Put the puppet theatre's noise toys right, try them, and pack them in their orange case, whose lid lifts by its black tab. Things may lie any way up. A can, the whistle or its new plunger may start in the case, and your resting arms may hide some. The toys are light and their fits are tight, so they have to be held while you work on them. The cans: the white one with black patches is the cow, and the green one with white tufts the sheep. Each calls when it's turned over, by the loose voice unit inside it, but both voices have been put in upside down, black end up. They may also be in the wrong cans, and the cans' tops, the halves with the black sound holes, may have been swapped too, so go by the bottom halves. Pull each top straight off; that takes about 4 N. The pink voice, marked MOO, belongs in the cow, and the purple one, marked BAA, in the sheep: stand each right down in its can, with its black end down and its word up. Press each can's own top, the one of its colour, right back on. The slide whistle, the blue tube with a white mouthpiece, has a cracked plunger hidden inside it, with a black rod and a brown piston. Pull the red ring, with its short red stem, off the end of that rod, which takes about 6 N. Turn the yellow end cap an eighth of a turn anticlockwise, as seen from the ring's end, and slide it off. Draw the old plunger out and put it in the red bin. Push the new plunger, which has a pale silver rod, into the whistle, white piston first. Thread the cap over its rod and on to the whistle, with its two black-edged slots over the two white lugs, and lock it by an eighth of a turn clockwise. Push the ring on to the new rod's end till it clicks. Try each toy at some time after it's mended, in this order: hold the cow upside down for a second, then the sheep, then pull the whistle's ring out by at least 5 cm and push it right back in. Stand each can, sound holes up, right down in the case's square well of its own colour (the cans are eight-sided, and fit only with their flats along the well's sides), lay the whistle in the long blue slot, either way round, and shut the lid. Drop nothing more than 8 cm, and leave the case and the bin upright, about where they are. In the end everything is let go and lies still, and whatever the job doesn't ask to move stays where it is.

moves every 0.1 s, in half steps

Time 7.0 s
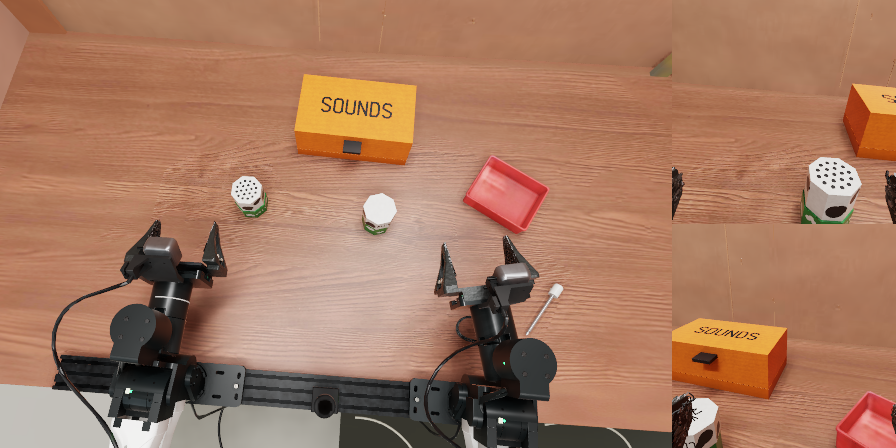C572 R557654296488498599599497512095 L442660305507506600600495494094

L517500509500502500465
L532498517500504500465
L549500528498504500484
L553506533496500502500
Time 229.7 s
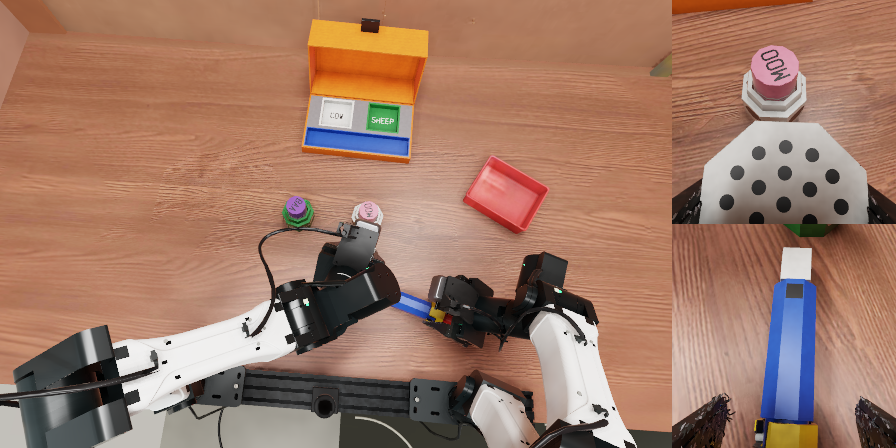C572 R545689275434572521531501595062 L513677299527568568594495467056

L506498501
L504500502
L504500502
L504500500
L504500500
L504500500
L504500500
L504500500
L504500500
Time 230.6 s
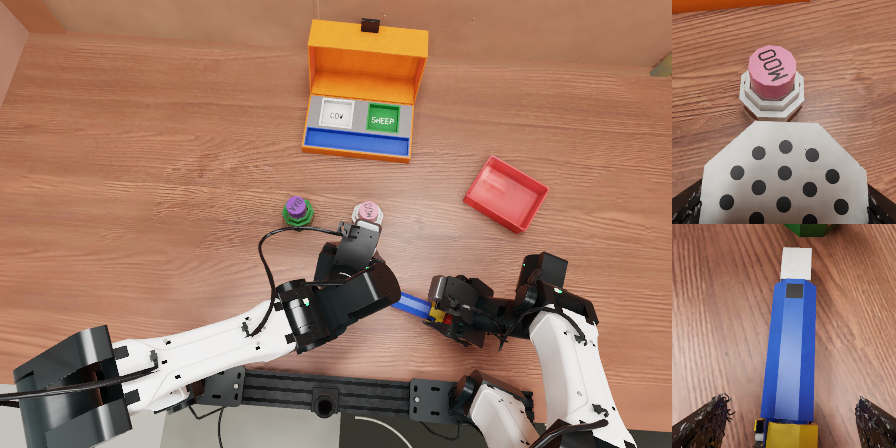C572 R545689275434572521531501595062 L514677298528568568594495467056

hold
hold
hold
hold
L506496522
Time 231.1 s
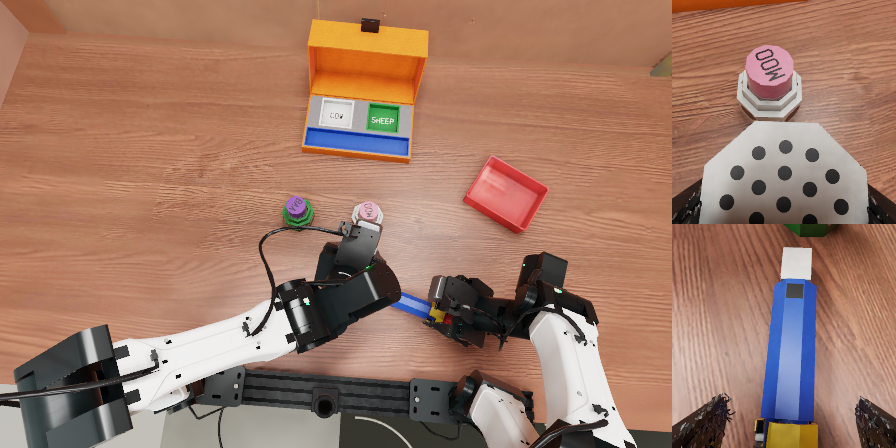C572 R545689275434572521531501595062 L514677299528568568594494467056

L510494541500498500500
L513492559
L516492563500498502500
L518494565
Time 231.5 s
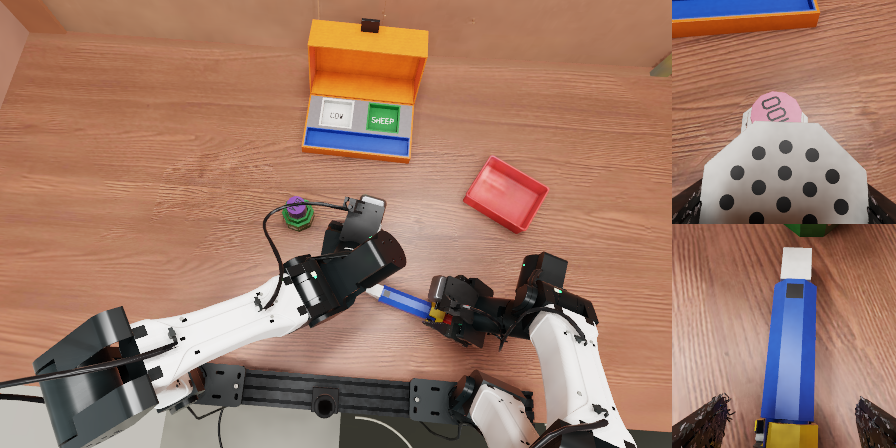C572 R545689275434572521531501595062 L516676309526568569595494470056

L520496563500500504500
L517504551
L516512541
L511518531
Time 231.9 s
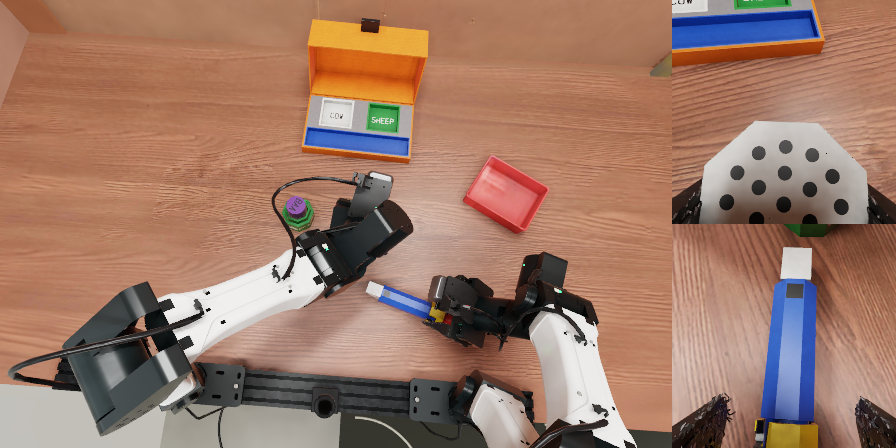C572 R545689275434572521531501595062 L519676318525567569595494471056

L510520527
L507514515
L505508506
hold
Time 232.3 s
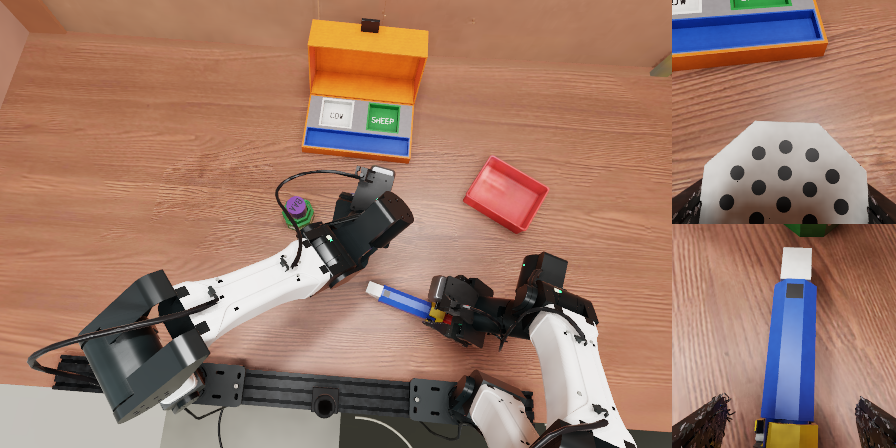C572 R545689275434572521531501595062 L520678322525568569595495470056

hold
hold
L500516498498500502500
L500532498495500507500
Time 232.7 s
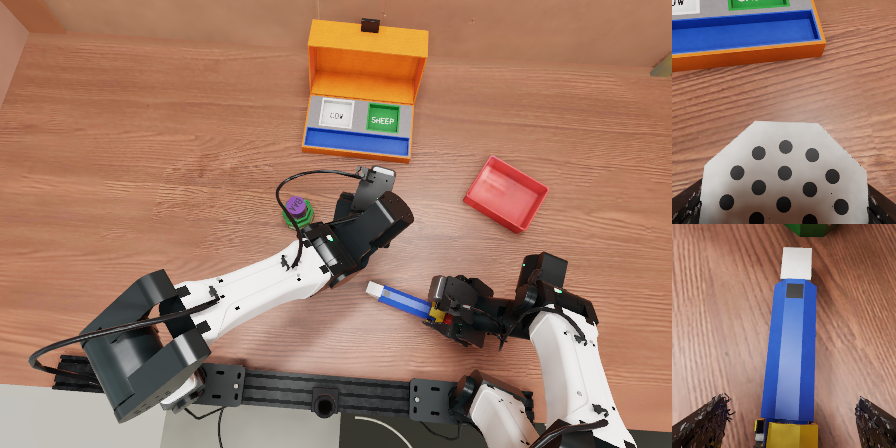C572 R545689275434572521531501595062 L520679322525568569595495470056

L496546496493500511500
L494552497491500513500
L493544495493500511500
L493536495495500508500
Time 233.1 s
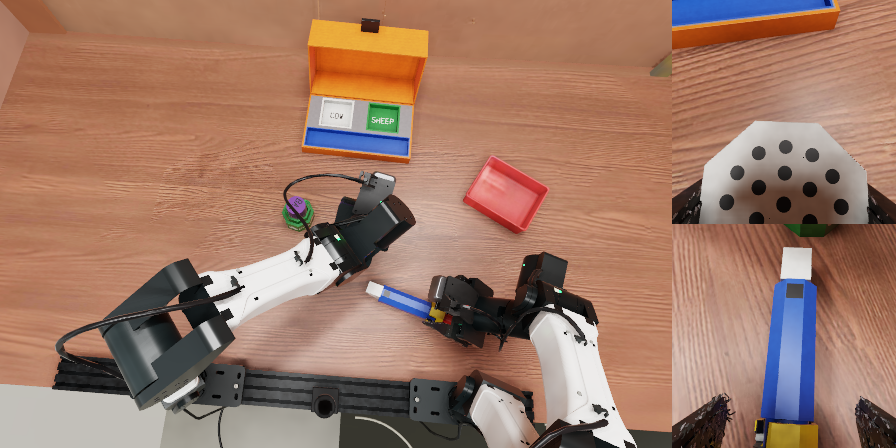C572 R545689275434572521531501595062 L520686322522572566595499470056

L493532495495500507500
L491532493495500507500
L476556478487502515500
L458582460478504522500
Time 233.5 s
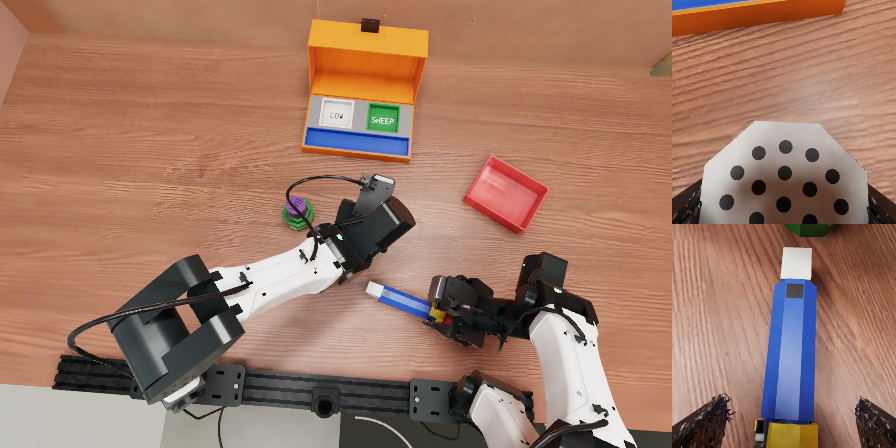C572 R545689275434572521531501595062 L519689321520573565595501470056

L454590452476504524500
L449604444470506527500
L442618439466506529500
L436632429463508531500
L429640422459508534500
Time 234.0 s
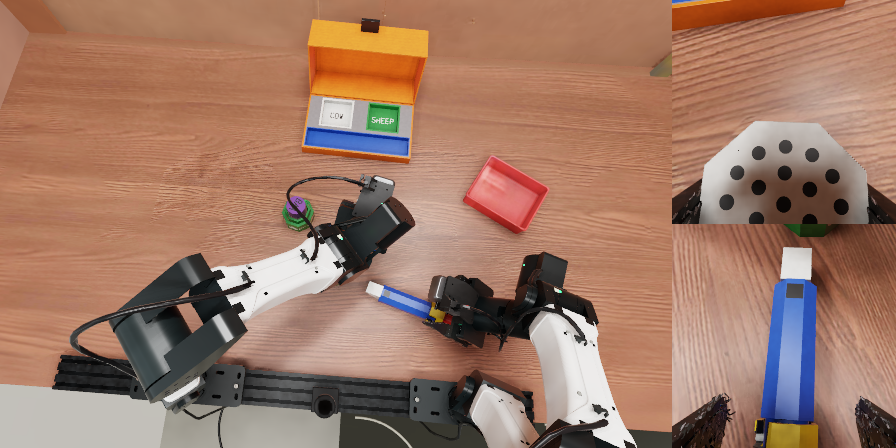C572 R545689275434572521531501595062 L519690321520574564595501469056

L422654411453510538500
L417664405449510541500
L413674397446510543500
L413670397447510541500
L415662399449510541500
L428652408451510536500
L440642417455512532500
L449626428460510528500
L454612438466508525500
L463592449474508520500
L473576462479506516500
L480556474487504513500
L487534485493502509500
L491520491497500506500
L496504498500500502500
L496506496
L496506496
L496506496
L496506496
L496506496
L496506496
L496506496
L496506496
L496506496
L496506496
L496506496
L496506496
L496506496
L498490498502500500500
L500476498504500496500
L502454500505500493500
L504434500505500493500
L504414502507500493500
L511394507509498489500
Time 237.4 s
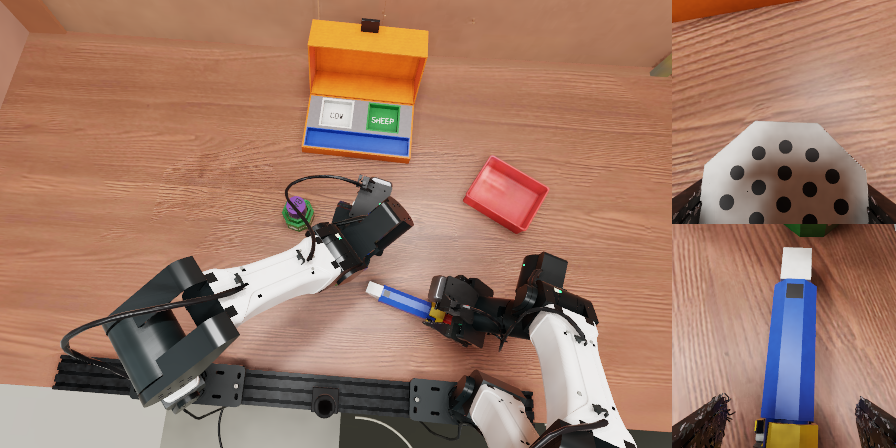C572 R545689275434572521531501595062 L517689319517577562595505469056

L509408491511498487500
L501428470511498487500
L489448441507498489500
L474466416504496496500
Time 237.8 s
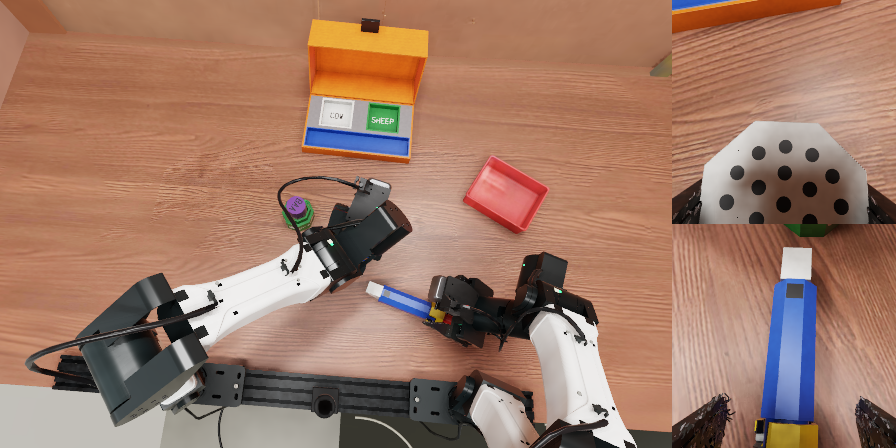C572 R545689275434572521531501595062 L516683316519576563595503468056

L472470408504494498500
L474464414508492495500
L478460432509490493500
L479462446509490491500
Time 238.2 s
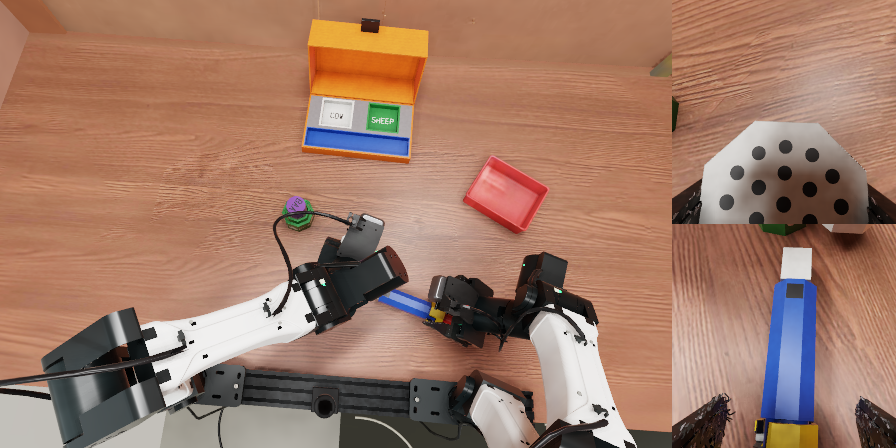C572 R545689275434572521531501595062 L511683299517578560594506466056

L486466473509490491500
L491468489509490491500
L500466502509492491500
L504460502511494491500
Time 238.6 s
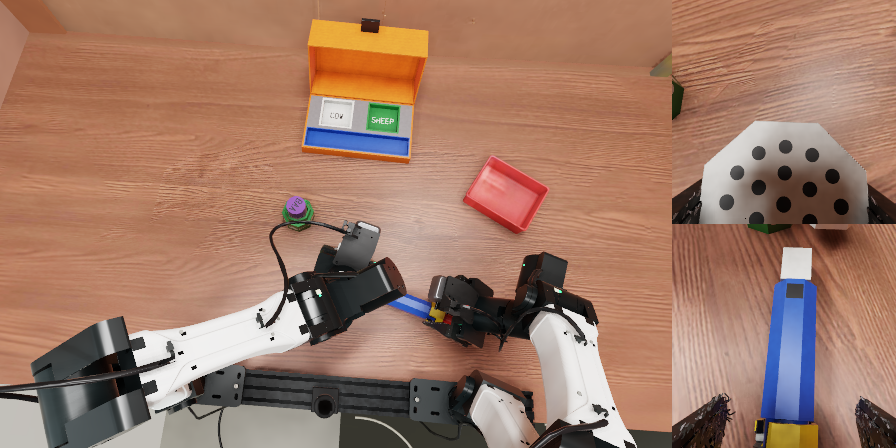C572 R545689275434572521531501595062 L510682297517578560594505467056

L504460502511494491500
L506462501509494491500
L504462504509494491500
L506462503509496491500
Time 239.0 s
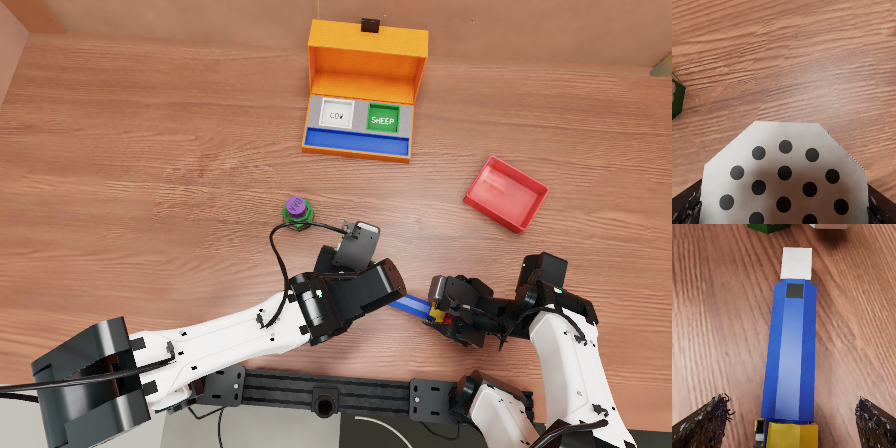C572 R545689275434572521531501595062 L510682296517578561595505468056

L506460503509496491500
L506462503509496491500
L506462503511496489500
L506462503509496491500
L506462503509496491500
L506462503509496491500
L506462503509496491500
L506462503509496489500
L506462503509496489500
L522434524516484473500
L536408547524474456500
L556362569530462429500
L568326584530456411500
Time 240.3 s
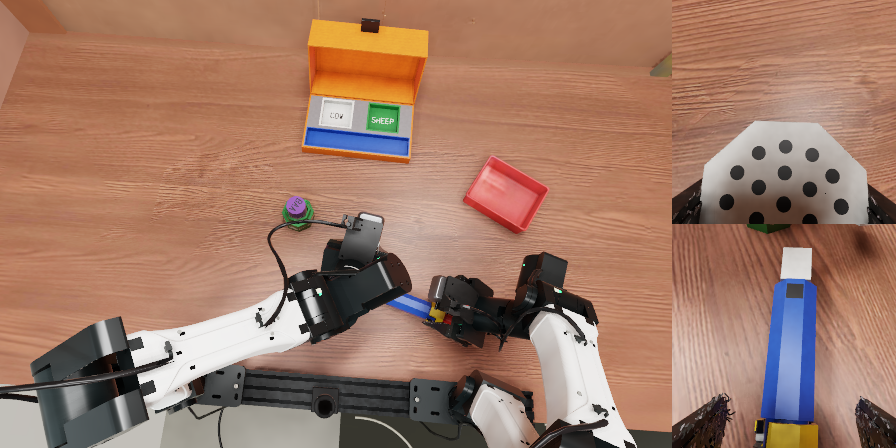C572 R545689275434572521531501595062 L517675302526569568596488476056

L556282591531452397500
L540256585530454389500
L519250575528456387500
L506254570526460389500
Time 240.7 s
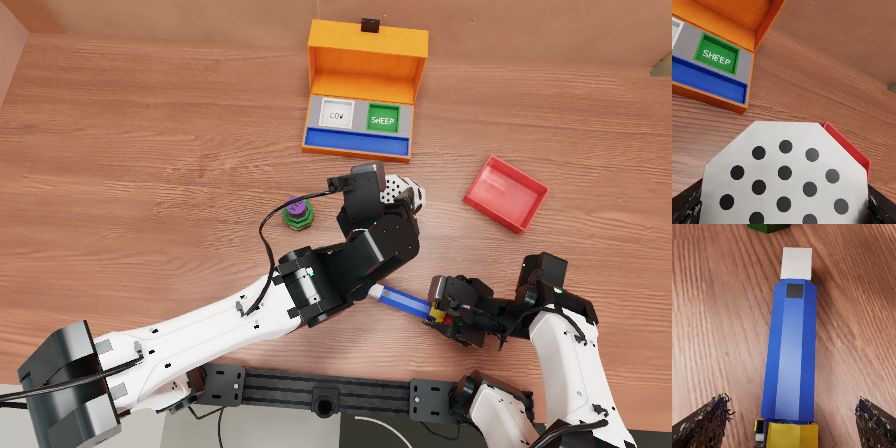C572 R545689275434572521531501595062 L526646316540540582581442489056

L489264559524464391500
L477270552523468392500
L459270540523472392500
L447266531522476390500
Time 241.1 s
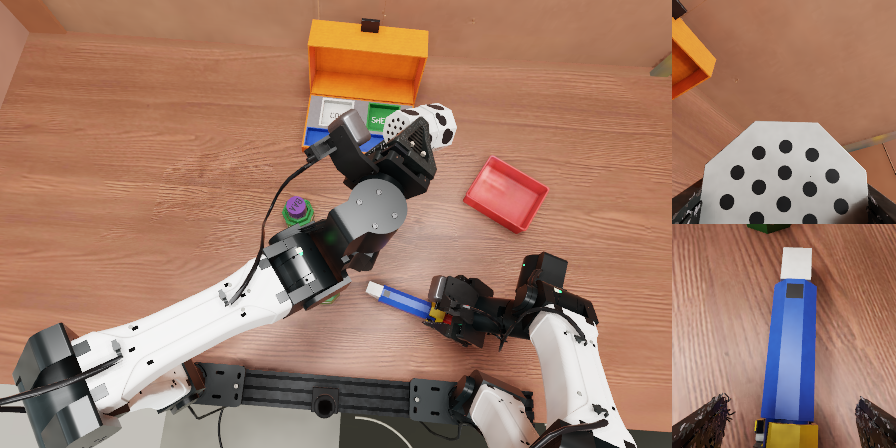C572 R545689275434572521531501595062 L527620325540512591549413490056

L430268520524482391500
L419270511526486391500
L403276497528490391500
L394280485530494391500
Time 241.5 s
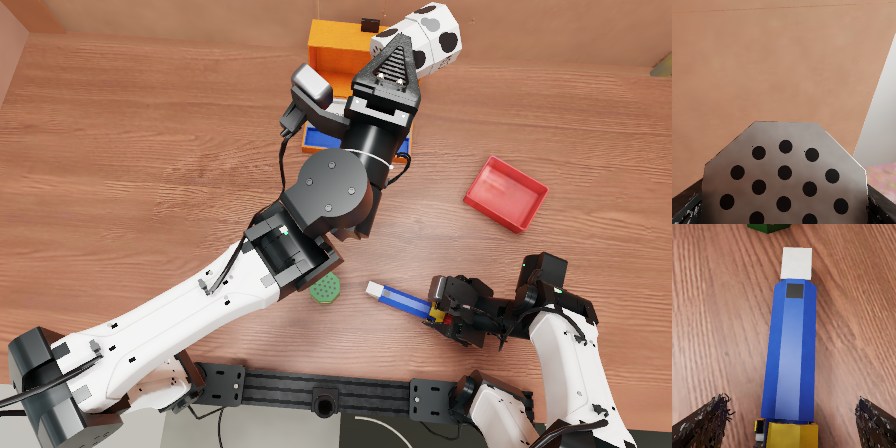C572 R545689275434572521531501595062 L518587331528478593495403478056

L383288472533500393500
L374294463535504395500
L365304448539508394500
L356310436543510396500
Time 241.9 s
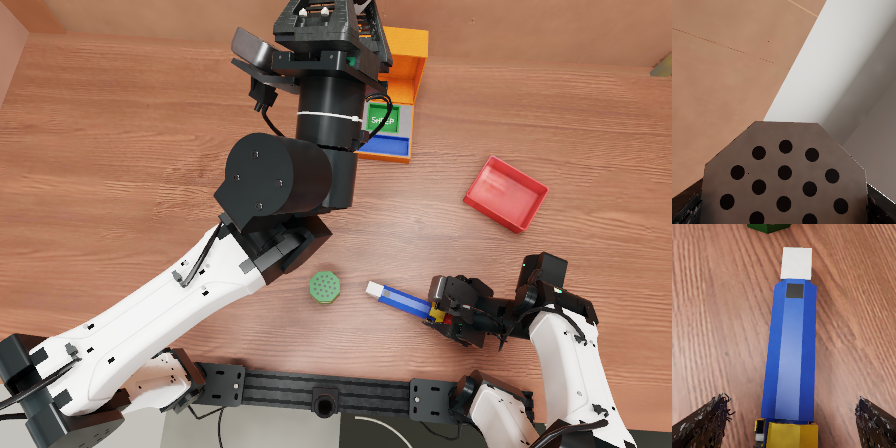C572 R545689275434572521531501595062 L502561330508452587450422462056

L351324425547514399500
L346336417549518401500
L345354407554520405500
L344364399558522409500
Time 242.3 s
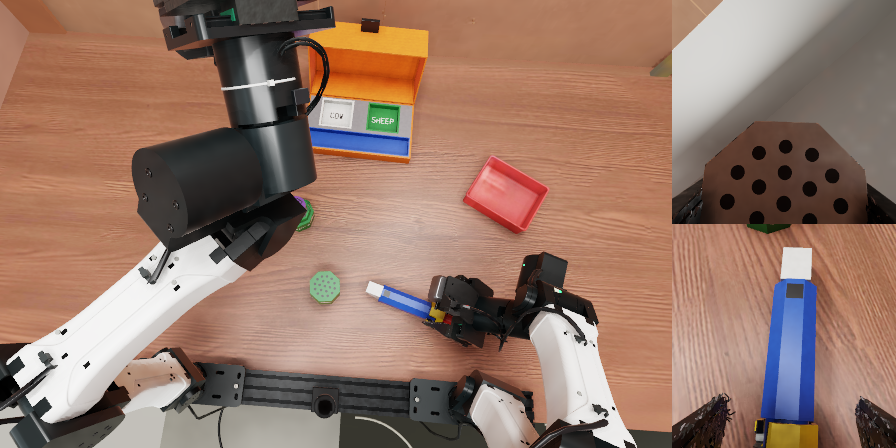C572 R545689275434572521531501595062 L482539322482435574420466450056

L367392405552520425500
L392414417545520442500
L430442440531516465500
L456458456520512478500
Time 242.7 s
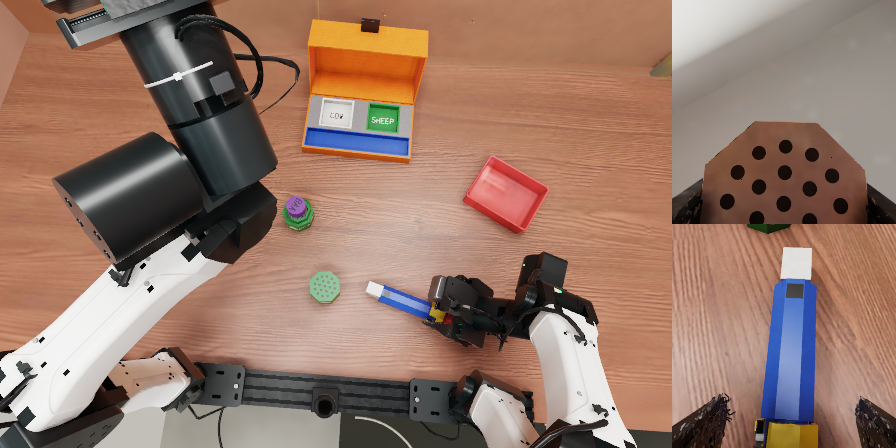C572 R545689275434572521531501595062 L469531315468430564413495451056

L490472473513510493500
L511478487510508503500
L511476485510508503500
L509476485510508503500
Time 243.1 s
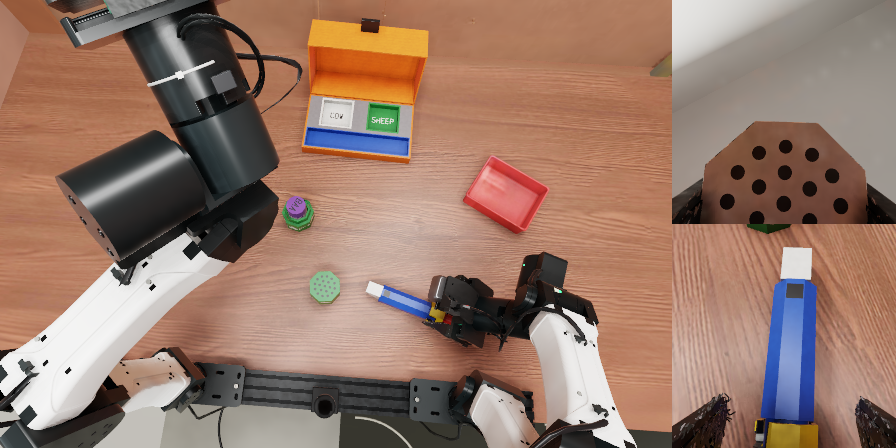C572 R545689275434572521531501595062 L470531315468430564413495452056

L504474480512508501500
L502470476512508501500
L502472476512508501500
L502470476512508501500
L502470476512508501500
L502470476512508501500
L500470476514508499500
L500470476514508499500
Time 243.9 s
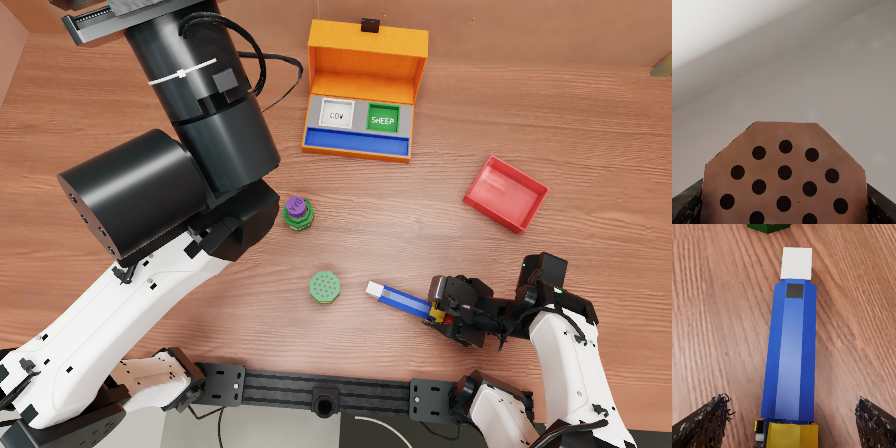C572 R545689275434572521531501595062 L470531315468430564413496452056

L502476480512508501500
L503480484508506501500
L503482484508506499500
L501482484508506499500
L501482484508506499500
L501482484508506499500
L501482484508506499500
L501482484508506499500
L501482484508506499500
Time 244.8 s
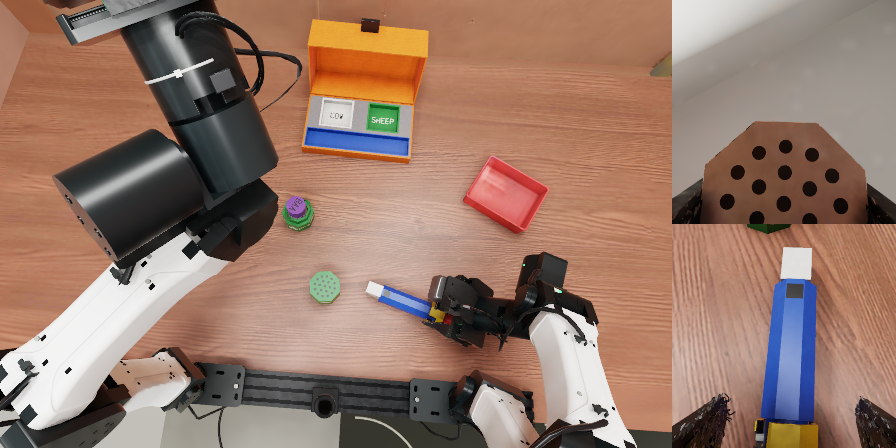C572 R545689275434572521531501595062 L470529314469429563412496452056

L499484486508506499500
L499488488506504499500
L499492492
L497494494
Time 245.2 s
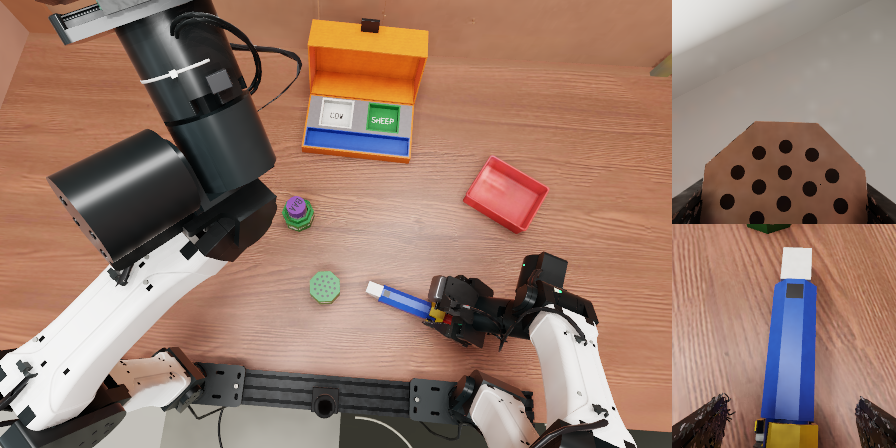C572 R545689275434572521531501595062 L470528314470427562412497453056

L497494494
L497496494
L497496494
L497496494
L497496494
L497496494
L498496496
L498496496
L498498496
L498498496
L498498496
hold
L498498496
L498498496
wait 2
L498498496
hold
L515508515491494513500
L533516531484488525500
L559538559470480549500
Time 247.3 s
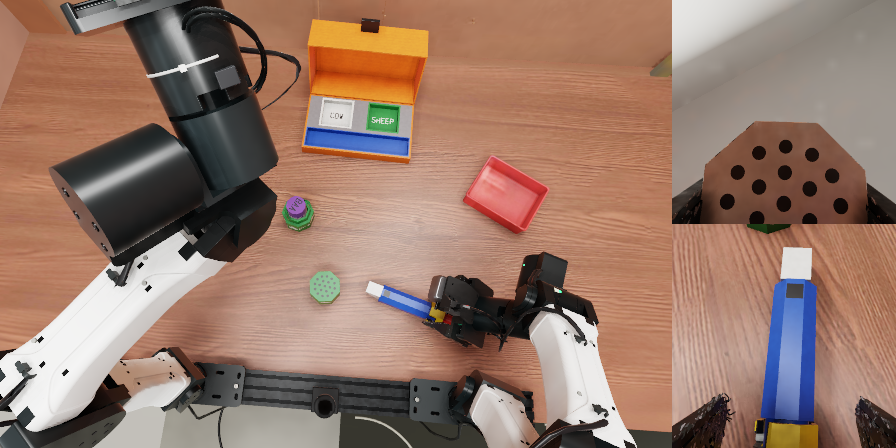C572 R545689275434572521531501595062 L473529316475428565413488453056

L582558583462472568500
L595582600457466582500
L602602611456464590500
L603624615454464596500
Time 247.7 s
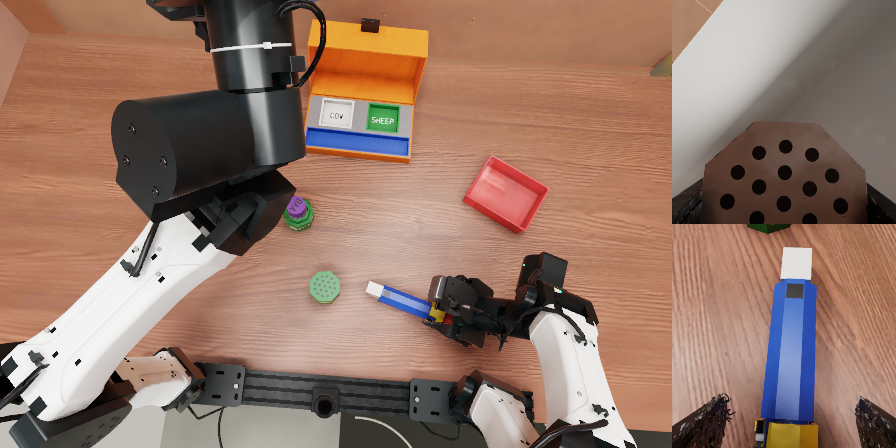C572 R545689275434572521531501595062 L488539329495439579433443452056

L595638616455466600500
L580650611457468602500
L567654604461470602500
L556662593463476602500
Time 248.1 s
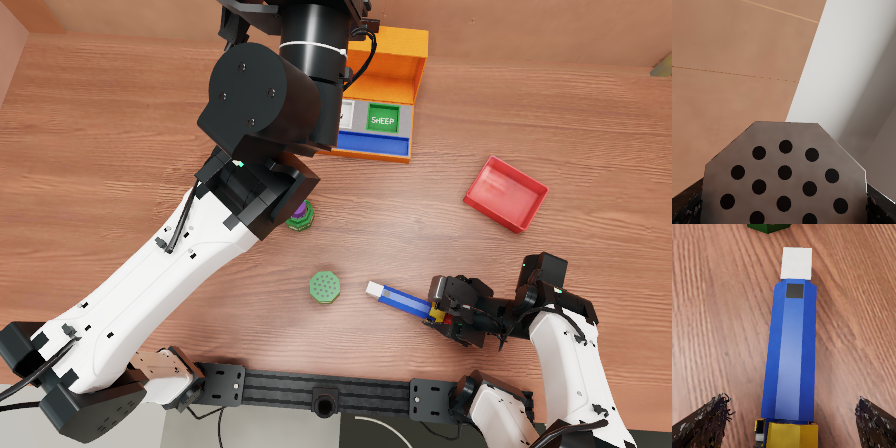C572 R545689275434572521531501595062 L503561343513462592479409465056

L550670588463480604500
L539678579463484604500
L529682574465488603500
L516688563465492603500
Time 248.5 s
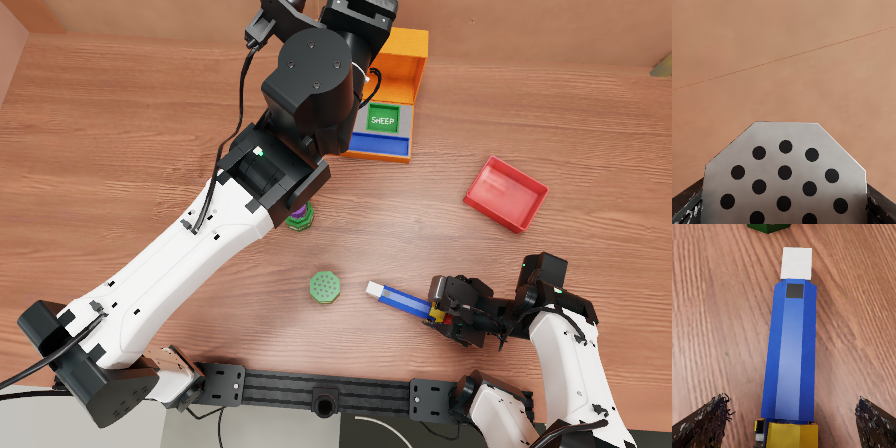C572 R545689275434572521531501595062 L511587352523493597531406486056

L507692554465496603500
L494694541463502604500
L485696531463506604500
L472694521463512602500
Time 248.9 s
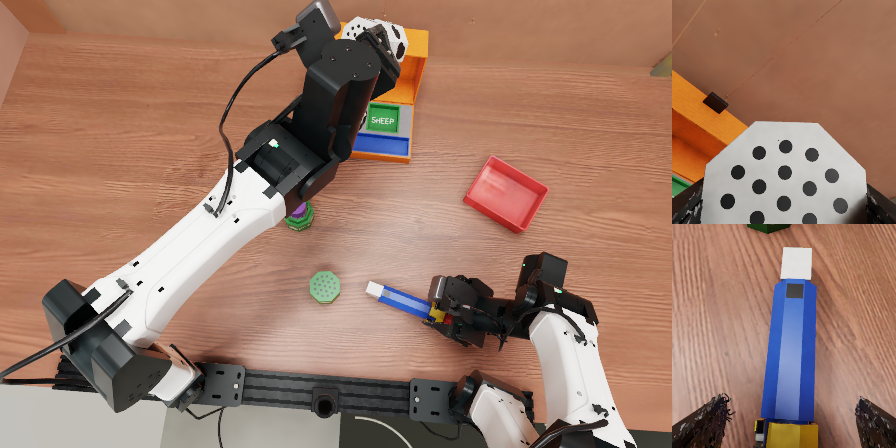C572 R545689275434572521531501595062 L513617355525528593574433501056

L465694511461516602500
L451692496459524600500
L444686485457528598500
L438678485461528586500
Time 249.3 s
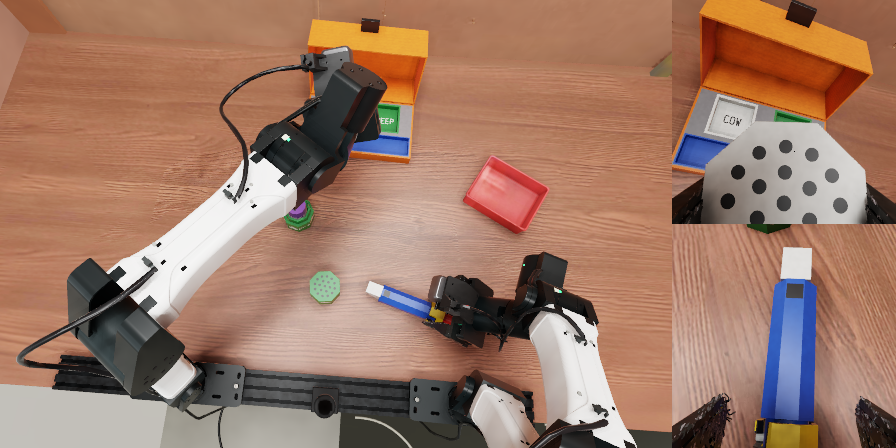C572 R545689275434572521531501595062 L508645350517562577597475498056

L439672493465526575500
L450652523477516554500
L460632548489508535500
L472592565498502522500
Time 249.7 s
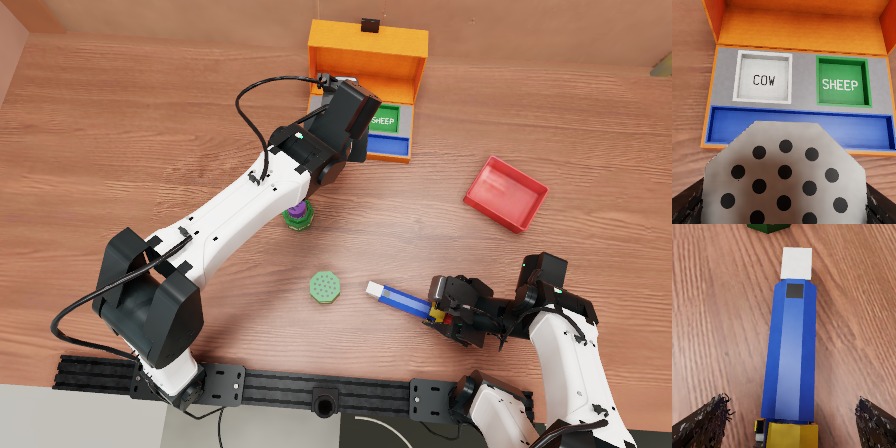C572 R545689275434572521531501595062 L505665352512574566599495489056

L476564566502498518500
L479536552503496514500
L482508542507494509500
L479494532509494507500
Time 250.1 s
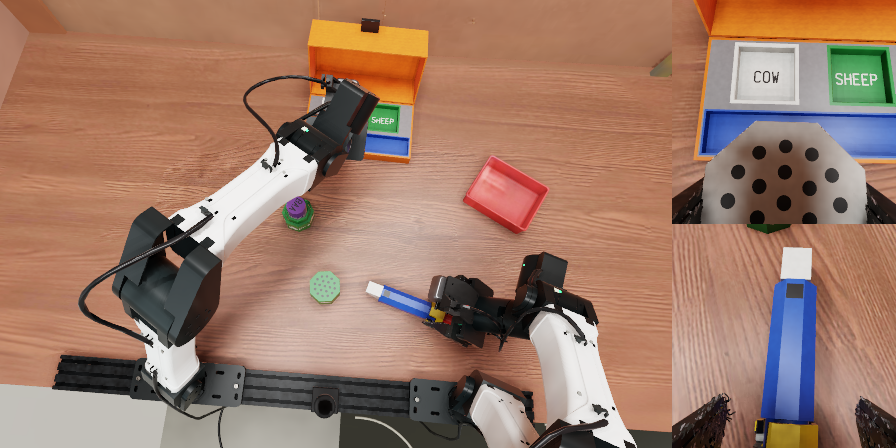C572 R545689275434572521531501595062 L505671355511576564599497487056

L477496530509494509500
L474504526507492509500
L474504526507492509500
L474504526507492509500
L474504526507492509500
L474504526507492509500
L474504526507492509500
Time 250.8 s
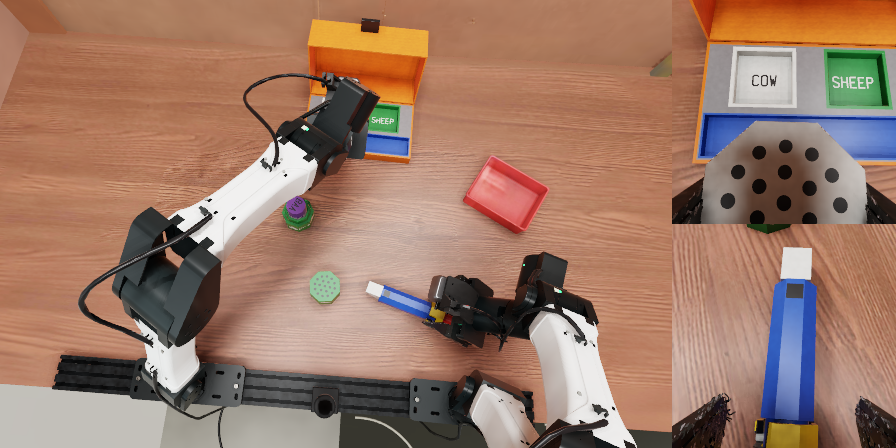C572 R545689275434572521531501595062 L505671356511576564599497486056

L474504526507492509500
L476504524507492509500
L481502516505494508500
L489500509505496506500
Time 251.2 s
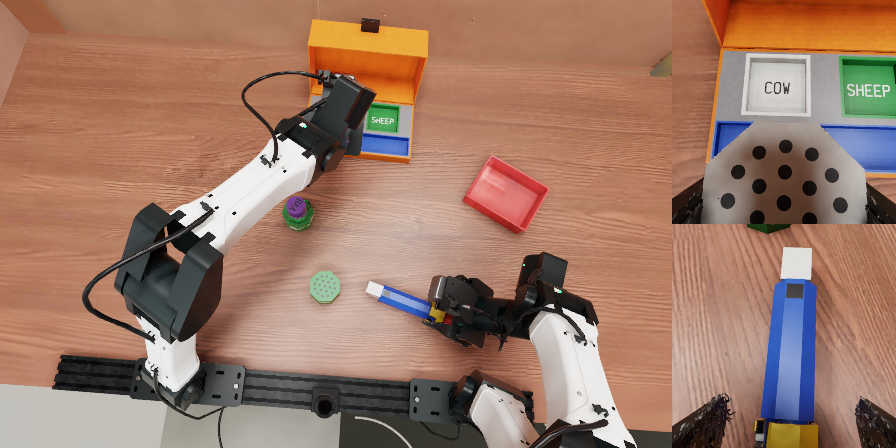C572 R545689275434572521531501595062 L503672358508575566599500488056

L493498507504496504500
L495498507
L494500505
L494500505
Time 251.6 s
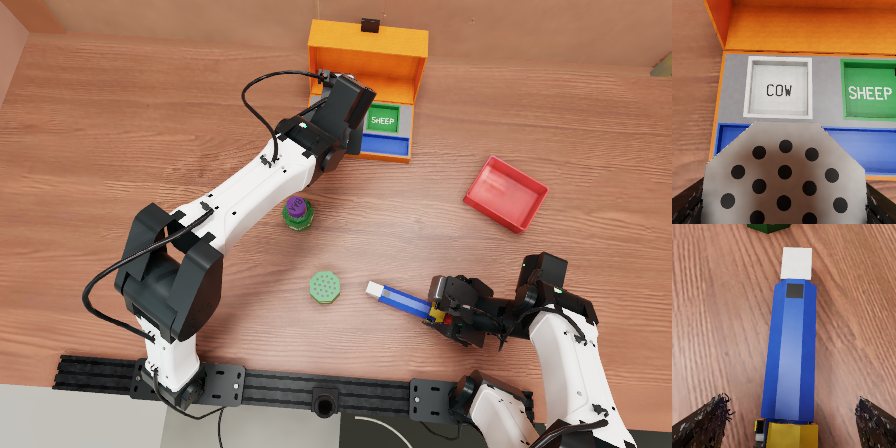C572 R545689275434572521531501595062 L503672358507575566599500489056

L494500505
L494500505
L494500505
L496500502
hold
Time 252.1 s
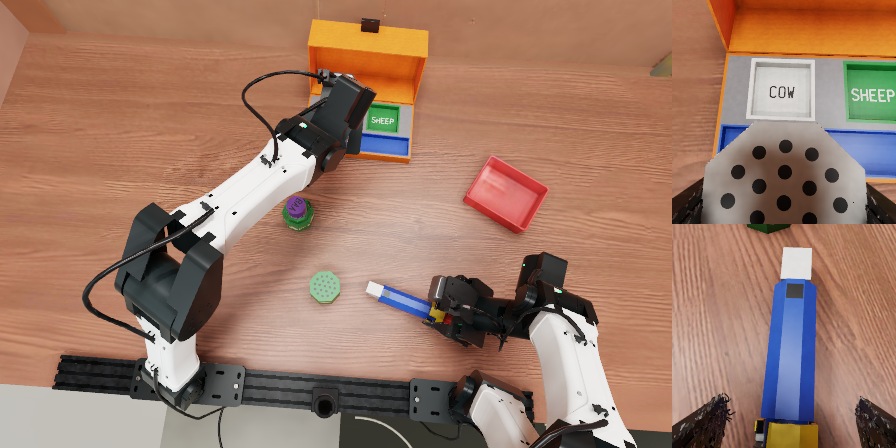C572 R545689275434572521531501595062 L502671359506574567599501489056

hold
hold
hold
L500506524
L502512546502500498500
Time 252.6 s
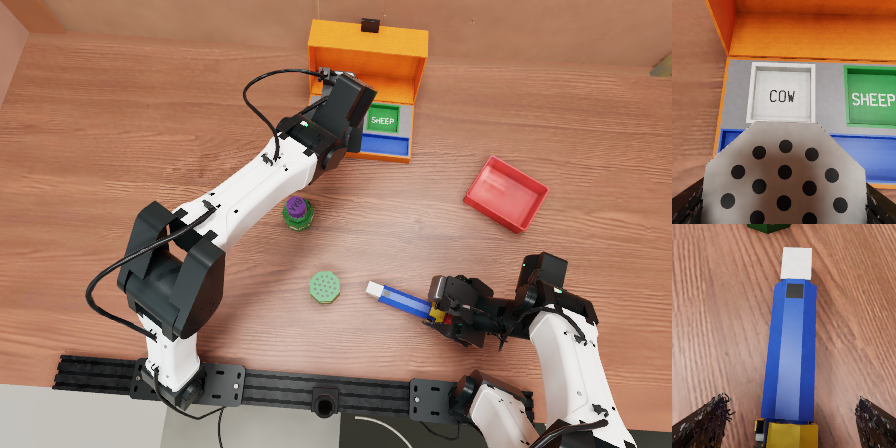C572 R545689275434572521531501595062 L503671361506573568599501490056

L502518564
L500522570502502498500
L502524568
L506526564498506498500
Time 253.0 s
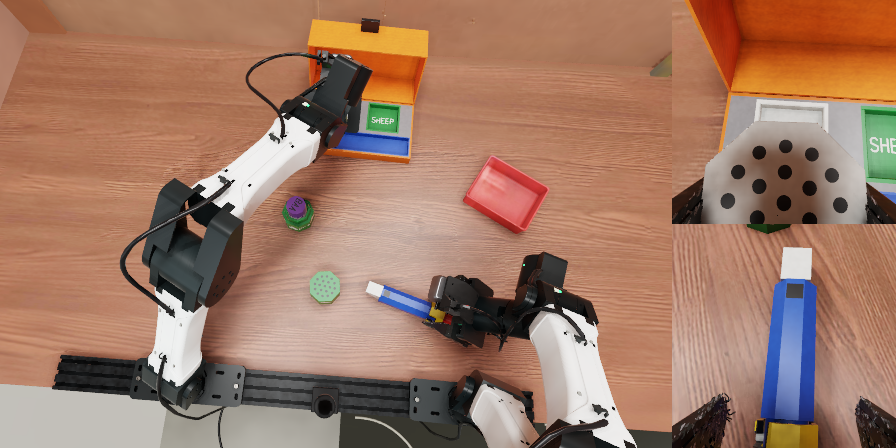C572 R545689275434572521531501595062 L502675374504572569600502492056

L511522557500508496500
L515518551502508496500
L513522535500506496500
L514522527500506496500
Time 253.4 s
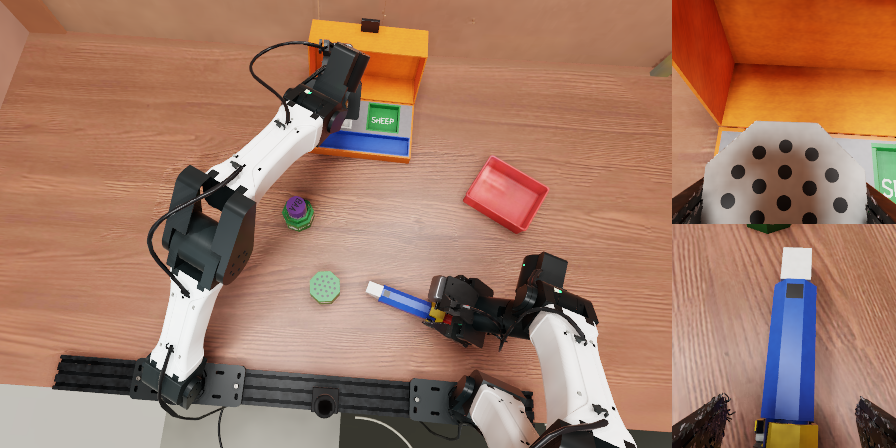C572 R545689275434572521531501595062 L502679382505571570600501492056

L511514513498506496500
L508506505498506496500
L508500501498506496500
L508498499500504496500
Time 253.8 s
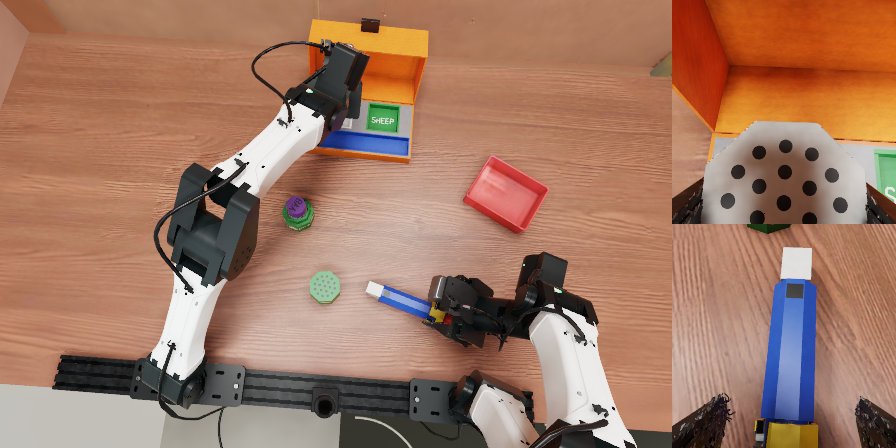C572 R545689275434572521531501595062 L503681383505571570600501491056

L508500499
L506502497
L506502495
L506502495
L506504495
L506504495
L506504495
L506504495
L506502495
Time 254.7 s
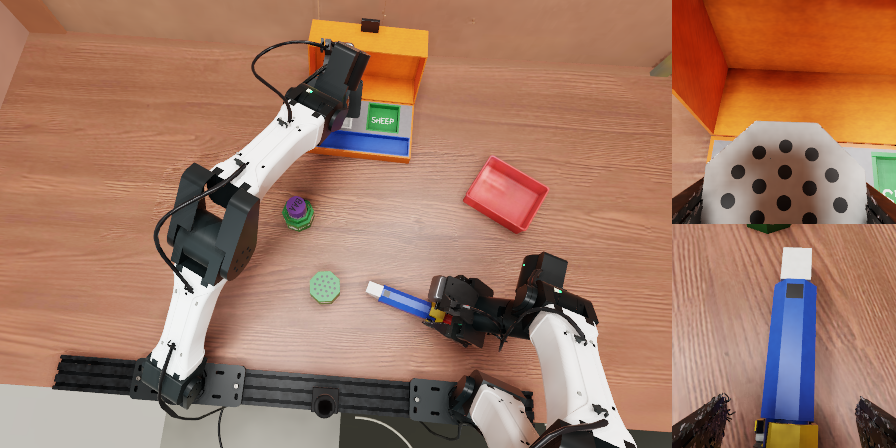C572 R545689275434572521531501595062 L503680384506570571600501491056

L508512495496506498500
L508518495494508499500
L506518495494506499500
L506516495494504501500
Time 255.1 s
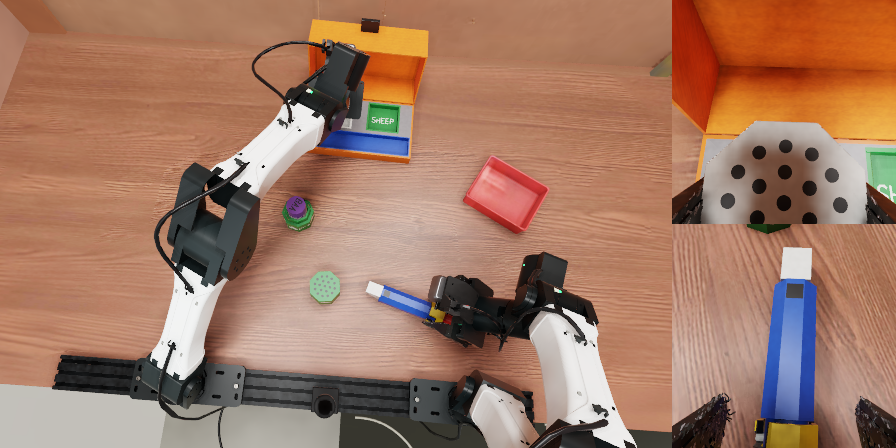C572 R545689275434572521531501595062 L504681383508571570599500489056

L498512498496500502500
L494506501498498502500
L494502501
L494502501
L494502501
L494502501
L494502501
L494502501
L494502501
L494502501
L494502501
L494502501
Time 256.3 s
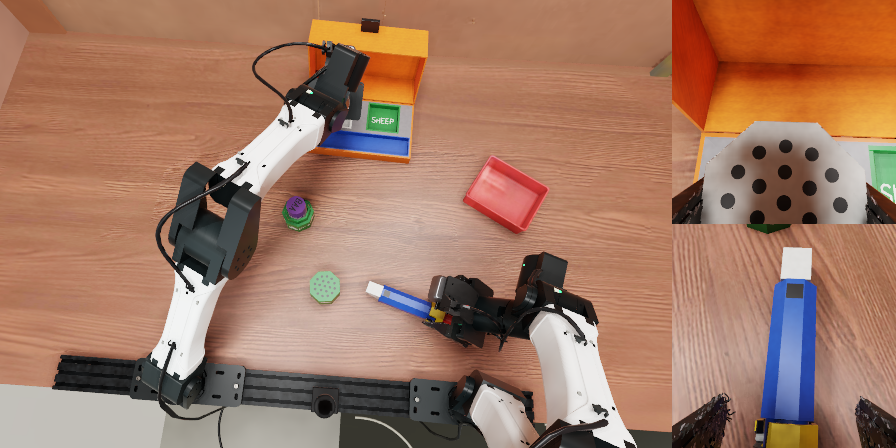C572 R545689275434572521531501595062 L504682383508572569599500489056

L494500501
L498500500
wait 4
L500510498
L500518498498500502500
L500528496496500502500
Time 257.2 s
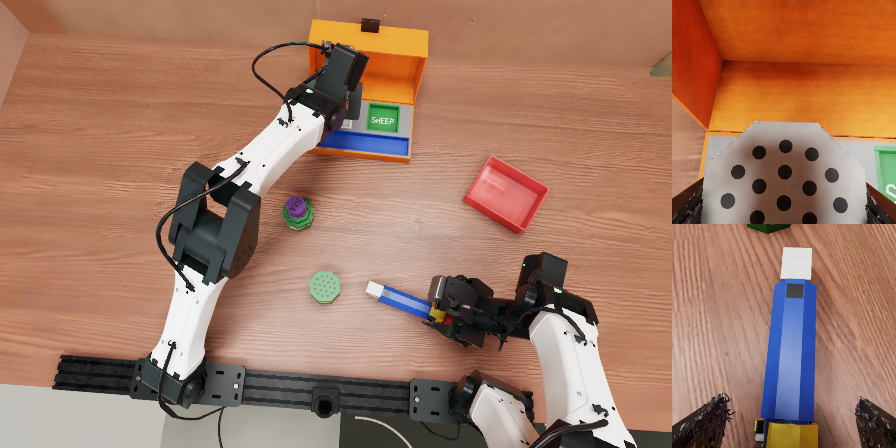C572 R545689275434572521531501595062 L503683383507572569599501490056

L500534496494500505500
L500526496
L500516498
L500516498
L500516498
L500516496
L500516496
L500516496
L500516496
L500516496
L500516496
L500516496
L500514496
L500514496
L500520496
L500526496
